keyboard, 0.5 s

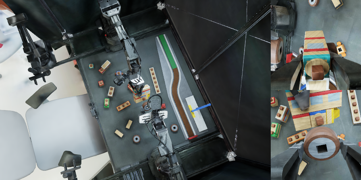R 72 1078 120, -25 73 64, 97 18 18, 51. L 21 1095 199, 10 70 -71, -46 67 59, 31. Camera 1349, 1 98 20, 100 -1 0

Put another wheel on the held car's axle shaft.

R> d1 f1 x41 L> d1 f1 s3 e6 l6 x31
